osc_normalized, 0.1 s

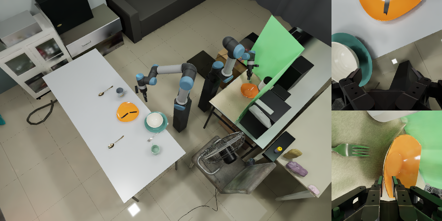R -303 -472 100, -54 45 -71, -54 46 71, 17. L 204 603 173, -30 8 -95, 83 -46 -30, 85. Camera -797 1162 2086, 35 -29 -89, -64 -77 -1

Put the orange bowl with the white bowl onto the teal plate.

[0.000, 0.000, 0.000, 0.000, 0.000, 0.000, 0.61, -0.157, 0.069, -0.053, 0.032, 0.026, 0.161, -1.00]
